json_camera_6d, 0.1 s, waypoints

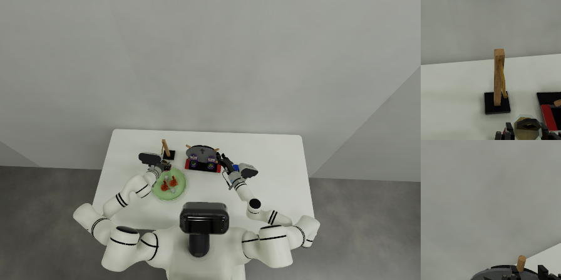R 53 79 1215, -40 -63 66, 74 21 64, 30. L -238 124 1263, 11 -19 98, 99 13 -9, 37. Camera 1330, -1 -49 -87
{"right": {"position": [0.053, 0.079, 1.215], "rotation": [0.545, -0.745, -0.385, 0.738, 0.208, 0.642], "gripper": 0.030}, "left": {"position": [-0.238, 0.124, 1.263], "rotation": [0.115, -0.973, -0.202, 0.987, 0.134, -0.086], "gripper": 0.037}}

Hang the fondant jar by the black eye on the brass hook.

{"right": {"position": [0.049, 0.077, 1.218], "rotation": [0.586, -0.717, -0.377, 0.717, 0.244, 0.653], "gripper": 0.030}, "left": {"position": [-0.256, 0.110, 1.274], "rotation": [0.053, -0.979, -0.197, 0.997, 0.064, -0.046], "gripper": 0.000}}
